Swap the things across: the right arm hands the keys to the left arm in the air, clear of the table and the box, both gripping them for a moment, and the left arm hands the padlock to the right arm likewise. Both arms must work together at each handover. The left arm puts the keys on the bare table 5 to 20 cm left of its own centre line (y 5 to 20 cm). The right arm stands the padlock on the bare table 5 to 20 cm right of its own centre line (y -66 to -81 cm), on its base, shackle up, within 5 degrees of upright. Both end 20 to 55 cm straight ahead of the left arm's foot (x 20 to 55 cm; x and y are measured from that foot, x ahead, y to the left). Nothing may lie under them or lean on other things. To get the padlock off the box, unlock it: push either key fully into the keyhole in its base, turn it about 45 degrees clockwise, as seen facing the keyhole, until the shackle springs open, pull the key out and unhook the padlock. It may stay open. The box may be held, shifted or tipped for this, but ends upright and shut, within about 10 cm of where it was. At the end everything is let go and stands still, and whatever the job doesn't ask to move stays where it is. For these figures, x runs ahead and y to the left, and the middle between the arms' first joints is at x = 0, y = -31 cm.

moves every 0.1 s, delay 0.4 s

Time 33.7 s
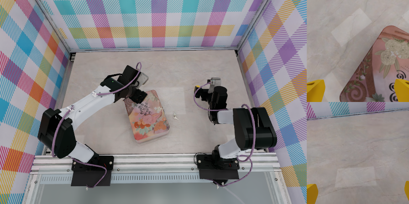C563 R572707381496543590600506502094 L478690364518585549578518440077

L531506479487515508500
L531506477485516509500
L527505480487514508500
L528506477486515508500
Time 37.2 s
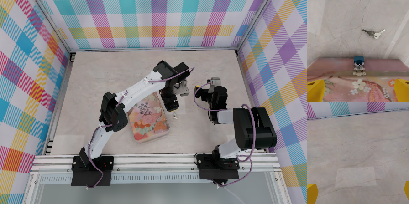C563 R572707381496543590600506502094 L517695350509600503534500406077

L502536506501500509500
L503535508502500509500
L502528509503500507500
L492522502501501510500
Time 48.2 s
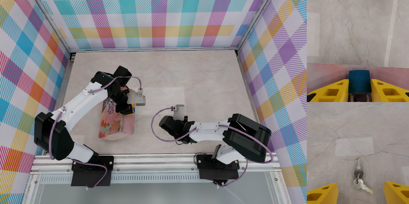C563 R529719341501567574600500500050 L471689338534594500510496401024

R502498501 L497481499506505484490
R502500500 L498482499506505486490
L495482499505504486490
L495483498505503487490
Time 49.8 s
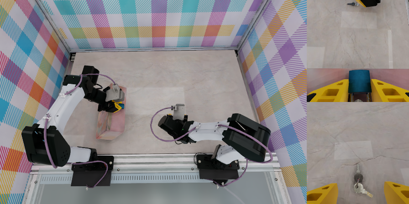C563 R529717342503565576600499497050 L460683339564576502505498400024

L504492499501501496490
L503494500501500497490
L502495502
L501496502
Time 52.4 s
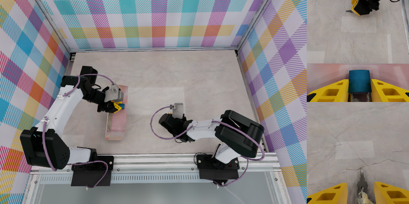C563 R528722346501565576600500500028 L461680337568573502504498400024

R502509502
R502507502
R502507501
R503507501
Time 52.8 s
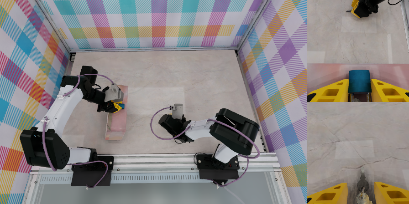C563 R528724346500565576600499500028 L461680337568573502504499400024

R504507500
R503506500
R501503501
hold
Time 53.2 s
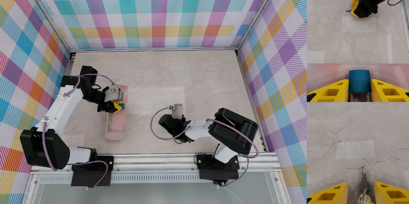C563 R527725346500565576600500500028 L461680337568573502504499400024

hold
hold
hold
hold
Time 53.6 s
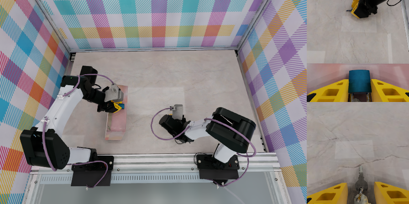C563 R528726346501565576600499500028 L460680337568574502505499400024

R501500501
R501500503
R501501503
R500502502
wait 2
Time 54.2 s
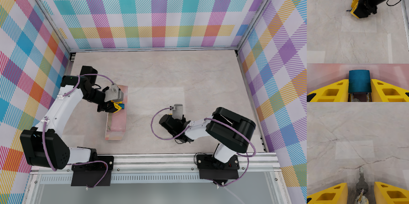C563 R528726347501565576600499500028 L460680337568574502505499400024

hold
hold
hold
hold
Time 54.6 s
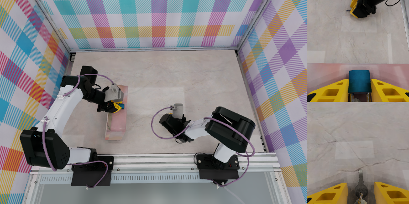C563 R528727347501565576600500500028 L460680337568574502505499400024

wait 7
R501501499500499500471
R501501499500499500471
R502501499499500499488
R502501499499500499487
R502501499499500499487
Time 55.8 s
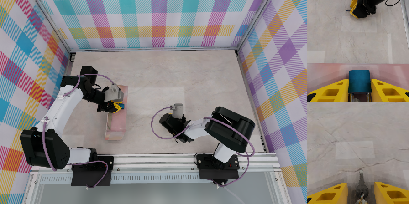C563 R528727347500565576600500500020 L460680338568574502505499400024

R502501499
R502501499
R502501499
R502501499
hold
R500488499
R499476499
R494469499501493502490
R484463501505486505490
R476462504508480508490
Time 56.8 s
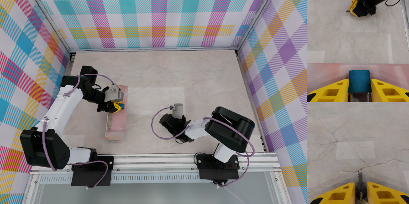C563 R528727347500564576600500500012 L460680338568574502505499400024

R475467502508476508490
R471467503509474510490
R465462504511473512490
R461458504512472514490
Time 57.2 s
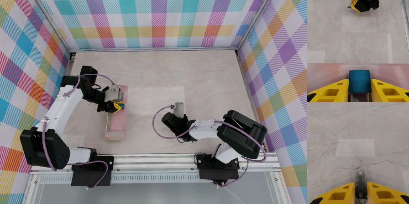C563 R529721346496567574600498508012 L460680338568574502505499400024

R460456504513471515490
R460456504513471515490
R460455503513470515490
R458454501514470516490
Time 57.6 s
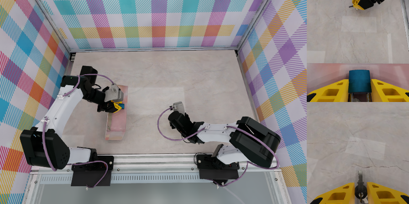C563 R526718344477566571595500530012 L460680338568574502505499400024

R457452500514470516490
R456451499514470517490
R456450499515469517490
R454447501515469518490
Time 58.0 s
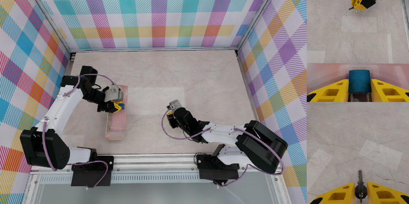C563 R520713344456562565585505553012 L460680338568574502505499400024

R451445502516469518490
R449445503516469518490
R450446501516469518490
R451448500516469518490
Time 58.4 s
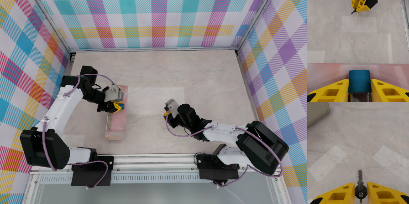C563 R513710342437558552568509573013 L460680338568574502505499400024

R452449499516469518490
R453450498516469517490
R455450497516469517490
R456451496516470517490
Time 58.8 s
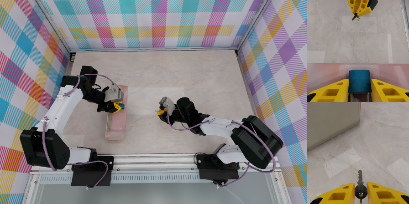C563 R503704341421550535546512588013 L460680338568574502505499400024

R458455495515470516490
R461460494512475514490
R466465494510481512490
R471470492508486509490
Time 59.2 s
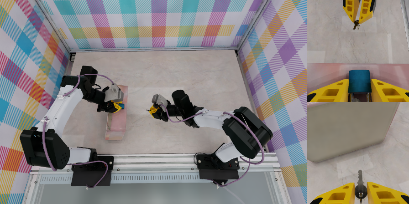C563 R492698340410541514520510597013 L460680338568574502505499400024

R477475493507490508490
R478477493506492507490
R479478494505494506490
R478477495505495506490
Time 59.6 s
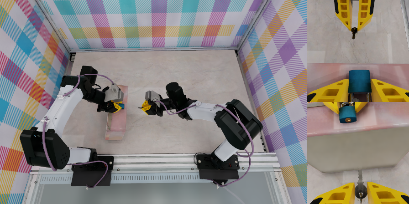C563 R484692341406533499501504600013 L460680338568574502505499400024

R477476496506496506490
R478477497505497506490
R479479499505498506490
R481480501505498505490
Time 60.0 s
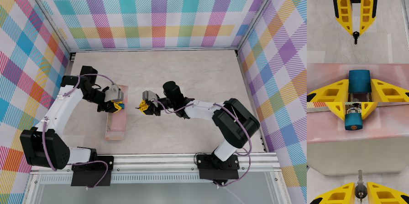C563 R481691340405532495496504600013 L460680338568574502505499400024

R483480501505499505490
R485480501504499506490
R486481500504499506490
R486481501504499506490
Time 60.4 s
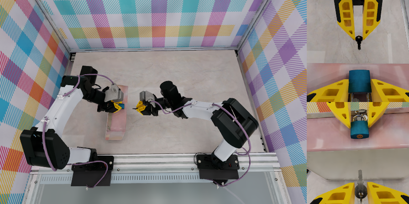C563 R478689338405532493494503600013 L460680338568574502505499400024

R486481501504499506490
R488482501504499505490
R492485502504500505490
R496491503503501503490
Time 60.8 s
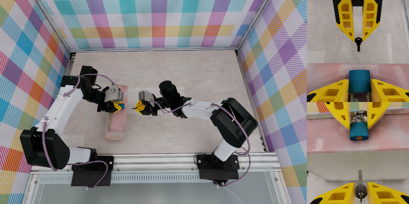C563 R477689339405532493494503600013 L460680338568574502505499400024

R499495502
R500498501
hold
hold
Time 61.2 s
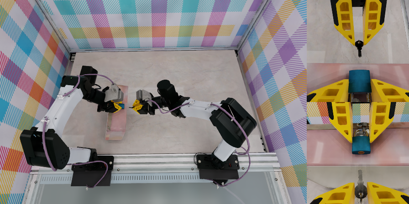C563 R474685338404529493492500600013 L460680338568574502505499400024

hold
hold
R497499499
R495498498
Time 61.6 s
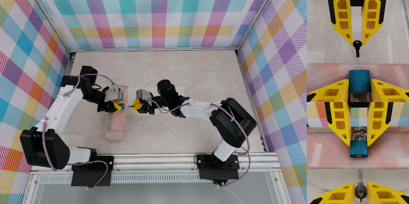C563 R474684339404528494493499600013 L460680338568574502505499400024

R494498499
R493498500
R493499501
R494501501
R496503501
R498504502
R499504502
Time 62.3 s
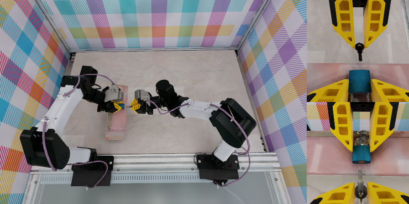C563 R472683338404527494493497600013 L460680338568574502505499400024

R499504502
R500503501
R500503500
R501502500
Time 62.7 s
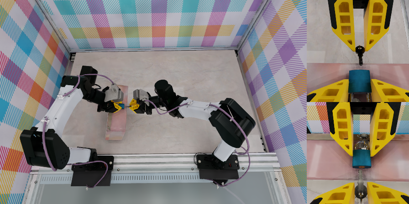C563 R471683338404527494493497600013 L460680338568574502505499400024

R501502500
R501502500
R501502500
hold
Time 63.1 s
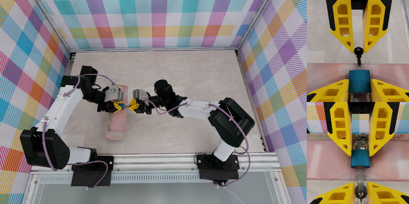C563 R470683338404527494493498600013 L460680338568574502505499400024

hold
hold
hold
hold
R499500500
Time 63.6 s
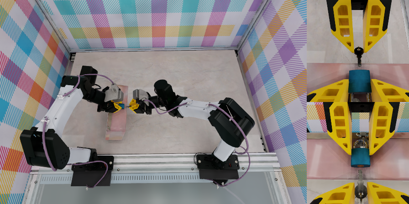C563 R471683338404528494493498600013 L460680338568574502505499400024

R497500501
R496499501
R496499500
R496498499
R496498498
R495498498
R495499498
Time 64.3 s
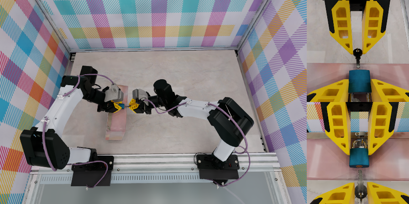C563 R470683339404528494493498600013 L460680338568574502505499400024

R495499498
R494499498
R495498497
R495497497
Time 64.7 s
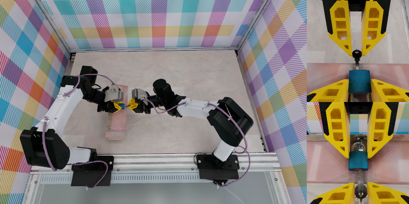C563 R469683339404527494493498600013 L460680338568574502505499400024

R496496498
R496496498
R496495497
R496496497
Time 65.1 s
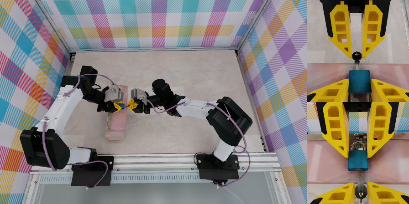C563 R469684339404529494494499600013 L460680338568574502505499400024

R496495498
R496495498
R496495498
R497495498
R497495498
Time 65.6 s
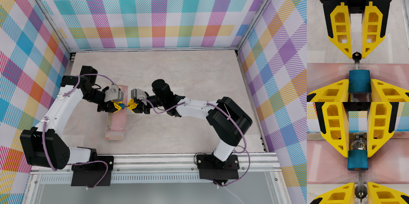C563 R469684339404529494494500600013 L460680338568574502505499400024

R498495497501498502490
R498495498501498502490
R501496498501498502490
R504497498
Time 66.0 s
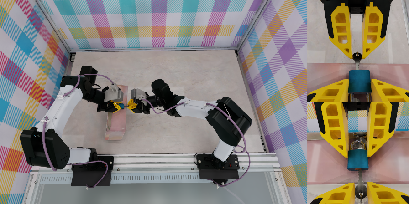C563 R468684339405529495495500600013 L460680338567574502505499400024

R507498498
R508499497
R508499497
R508499497
R508499497
R508499497
R508499498
R507500500
R506500501
R505500501
R504501503
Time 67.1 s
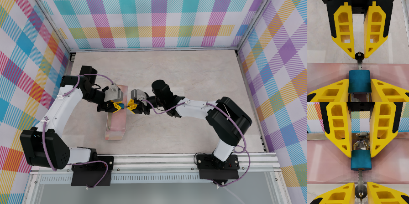C563 R468684338404528493493499600013 L460680338567574503505499400024

R504503504500503498490
R503505504500502498490
R502506504499502498490
R501505503499502498490
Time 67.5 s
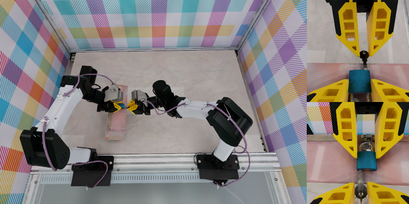C563 R469683337404526491490499600013 L460680338567574503505499400024

R501505502
R500505502
R500505501
R500504501
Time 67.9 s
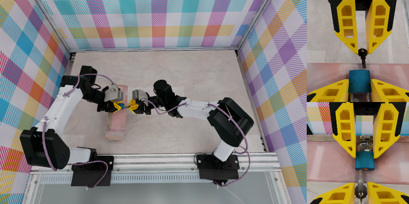C563 R470682337404526492491498600013 L460680338568574502505499400024

R500503500
R500502500
hold
hold
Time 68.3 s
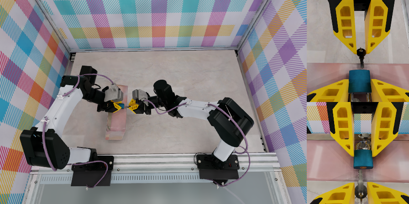C563 R470683338404527493492498600013 L460680338568574502505499400024

hold
R498500500
R497500500
R497499500
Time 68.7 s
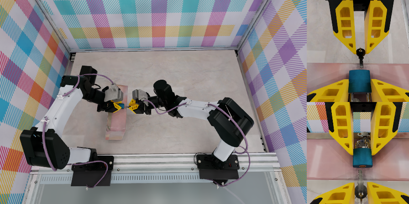C563 R470683338404527493493499600013 L460680338568574502505499400024

R497499500
R497499500
R497499500
R497499500
R497499500
R497499500
R497499501
R498499501
R498499501
R498499501
hold
hold
R500502500
R500503500
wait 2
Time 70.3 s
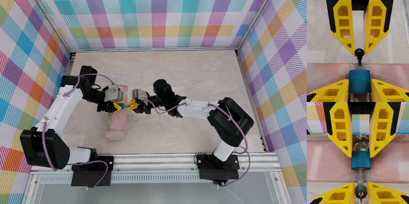C563 R470683338404527494493498600013 L460680338568574502505499400024

hold
hold
hold
R499499499
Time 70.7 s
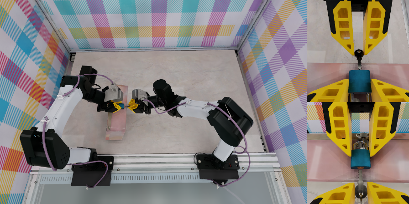C563 R469683339404527493493499600013 L460680338568574502505499400024

R498499499
R498499499
R497499499
R496498499
R496498499
R496498498
R496499498
R495499498
R495498499
R496499499
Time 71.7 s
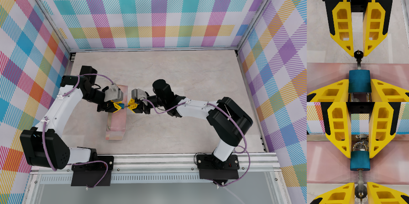C563 R469683339404527494493498600013 L460680338568574502505499400024

R497499499
R498499499
R498499499
R498499498
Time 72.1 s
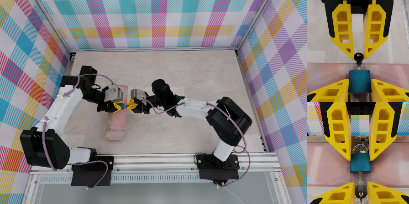C563 R468683339404527494493498600013 L460680338568574502505499400024

R498499499
hold
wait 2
R497498499
R494497499
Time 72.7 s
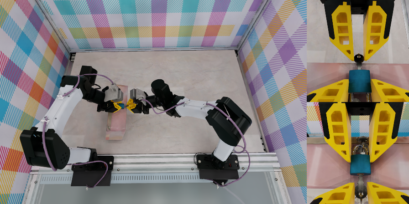C563 R467683339404527494493499600013 L460680338568574502505499400024

R493497499
R492497499
R492497499
R493497499
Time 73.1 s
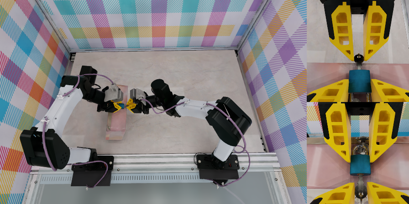C563 R467683339404528494493499600013 L460680338568574502505499400024

R495498499
R495497499
R495498499
R495497499
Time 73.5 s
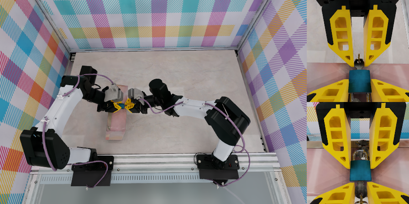C563 R466682338404528493493500600013 L460680338568574502505499400024

R495498499
R495497499
R495498498
R495498498
R495498498
R495498498
R495497498
R495497498
R495497498
R495497498496497501490
R495498498491495501490
R495498499486494501490
R497497498484493501490
R497497498482492501490 L502500498
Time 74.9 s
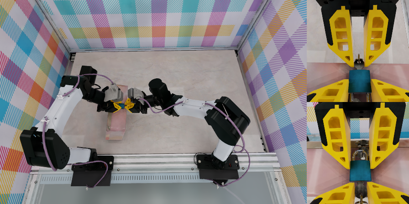C563 R465682339404528493493501600013 L460680338568574503505499400024

R497497498482492501490 L502500498
R497497497482492501490 L502500498
R498497497481492501490 L503500498
R498498496481492501490 L503500498
